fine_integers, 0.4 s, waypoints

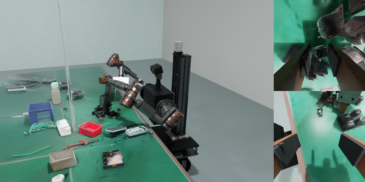R 398 -86 107, 20 55 -81, 95 -31 2, 72. L 559 37 23, 12 -12 -99, 74 68 0, 28. Base. Camera 870 1881 864, -28 -90 -34, -95 30 0
39843,-8621,10709,-21794,-15864,-7217,7184,55938,3745,2304,11975,27293,-977,2829,0,0,0

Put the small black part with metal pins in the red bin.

39829,-8594,10697,-21782,-15859,-7213,7178,55592,4400,6681,11833,27277,-971,2441,0,0,2
